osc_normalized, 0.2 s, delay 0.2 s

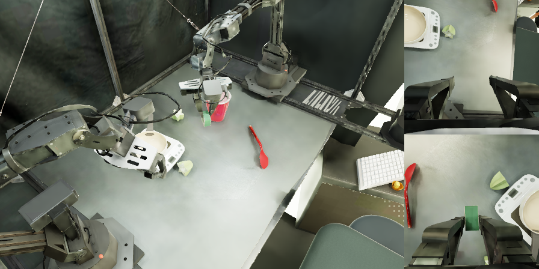R 4 -12 169, -17 18 -97, 63 78 3, 19. L -60 280 241, -15 -48 -86, -96 -13 24, 54. Camera -383 514 751, 42 -55 -72, -79 -61 0

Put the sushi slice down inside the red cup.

[0.045, -0.107, 0.037, -0.029, -0.026, -0.012, 0.87, 0.000, 0.000, 0.000, 0.000, 0.000, 0.000, -1.00]
